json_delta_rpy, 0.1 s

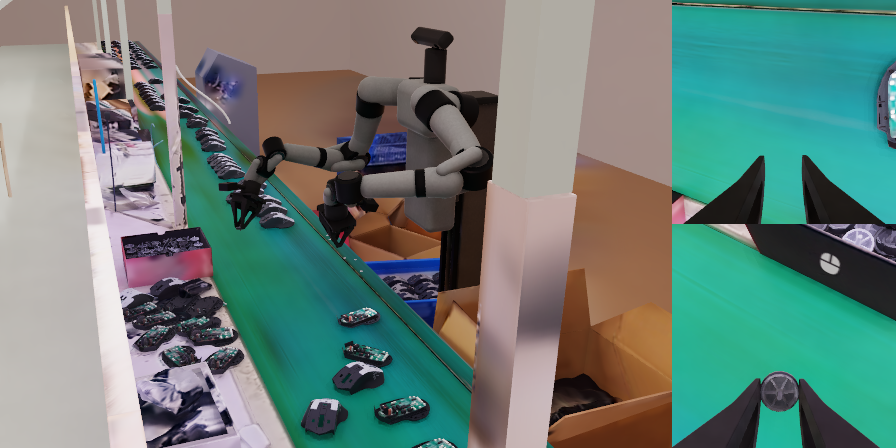R 497 -225 106, 41 40 -82, 50 -85 -16, 24. L 333 169 178, -14 -33 -94, -11 94 -31, 23. Camera 916 1763 842, -32 -88 -34, -94 34 0

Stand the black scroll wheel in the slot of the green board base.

{"right": {"position": {"x": -2.5, "y": 4.1, "z": 1.9}, "rotation": {"roll": 0.6, "pitch": -0.4, "yaw": 0.7}, "grip": 0.19}, "left": {"position": {"x": 0.3, "y": -1.1, "z": -0.1}, "rotation": {"roll": -0.5, "pitch": 0.1, "yaw": 0.0}, "grip": 0.25}}
